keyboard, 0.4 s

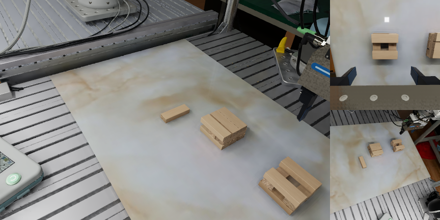R 278 281 276, 0 100 0, -57 0 82, 93. Camera 443, 4 67 74, 100 -6 0

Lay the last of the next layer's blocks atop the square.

esc
